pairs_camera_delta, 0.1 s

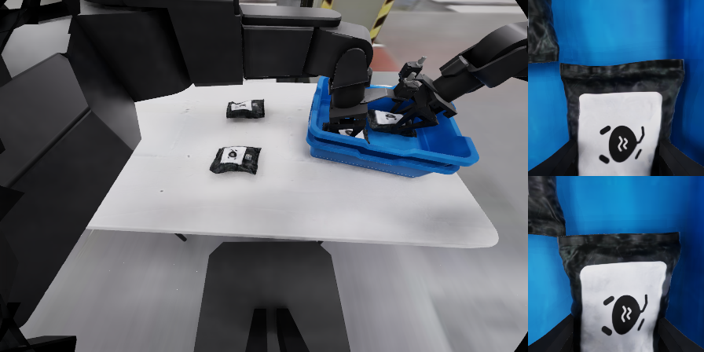R 349 -146 396, -35 39 85, 26 -84 48, 55. L 206 -108 374, 36 56 75, -28 83 -48, 54. Base. Camera 331, 0 -50 -87

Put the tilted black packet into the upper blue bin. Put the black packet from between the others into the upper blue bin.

R: position x=+0 y=+0 z=+0 rotation rx=+0.0 ry=+0.0 rz=+0.0 grip=-35 | L: position x=+0 y=+0 z=+0 rotation rx=+0.0 ry=+0.0 rz=+0.1 grip=-35
